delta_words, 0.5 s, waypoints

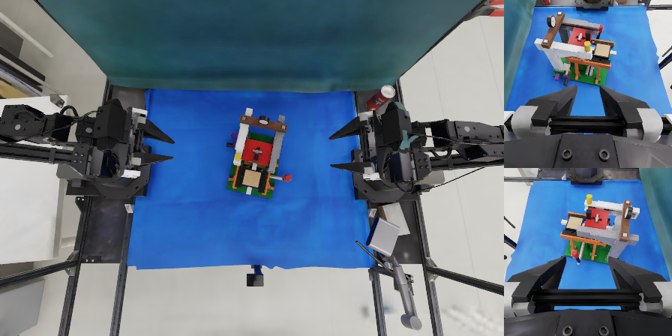R 215 500 148, -81 59 2, 2 -1 100, 64. L -191 502 152, 81 58 1, 0 1 -100, 34. Camera 801, 2 98 21, 100 -2 0

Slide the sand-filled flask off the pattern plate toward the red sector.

done
